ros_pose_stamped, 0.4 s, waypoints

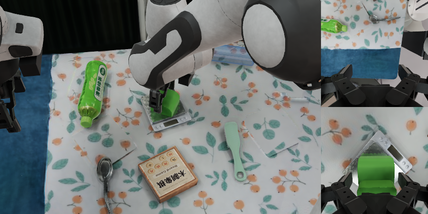R 524 -39 51, -1 1 -100, -87 48 1, 85. L 329 259 303, 1 0 -100, -100 -2 -1, 85. Camera -120 40 858, 61 -6 -79, -11 -99 0
right_pose: {position: {x: 0.5244, y: -0.0391, z: 0.0512}, orientation: {x: 0.507, y: -0.862, z: -0.005, w: 0.003}}
right_gripper: {position: 0.0849}
left_pose: {position: {x: 0.3291, y: 0.2591, z: 0.3025}, orientation: {x: -0.714, y: 0.700, z: -0.003, w: 0.005}}
left_gripper: {position: 0.0850}

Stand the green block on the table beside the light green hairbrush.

right_pose: {position: {x: 0.5222, y: -0.0395, z: 0.0522}, orientation: {x: 0.507, y: -0.862, z: 0.000, w: 0.004}}
right_gripper: {position: 0.0450}
